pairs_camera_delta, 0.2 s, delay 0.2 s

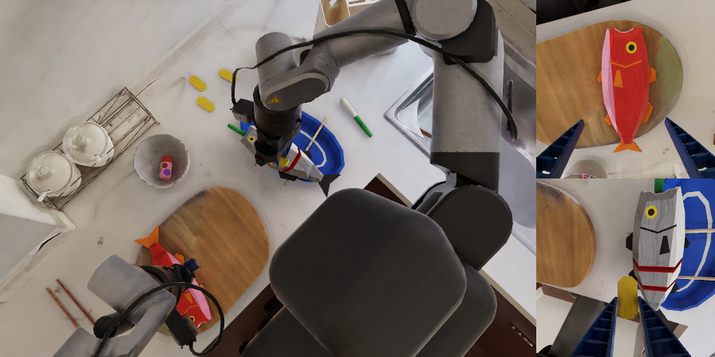R 28 -42 951, 2 47 88, 56 -74 38, 25. L -208 227 916, 0 21 98, -83 54 -11, 99. Camera 1240, 0 -21 -98

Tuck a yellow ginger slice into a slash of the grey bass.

R: position x=+50 y=-2 z=+18 rotation rx=+8.0 ry=+10.0 rz=-6.0 grip=-7 | L: position x=+0 y=+0 z=+0 grip=-1
